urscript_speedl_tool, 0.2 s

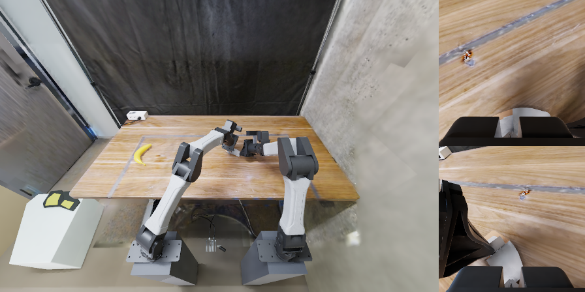R 135 686 616, -57 56 61, 82 35 44, 0. L 72 684 643, 34 79 51, 86 -4 -51, 0. Camera 700, 0 70 71, 100 0 0

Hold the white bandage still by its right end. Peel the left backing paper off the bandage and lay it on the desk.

speedl(in_tool([0.002, 0.001, 0.001, -0.01, 0.01, -0.02]), a=5) # right
rq_move(255) # right
speedl(in_tool([0.000, 0.000, 0.000, 0.00, 0.00, 0.00]), a=5) # left
rq_move(255) # left
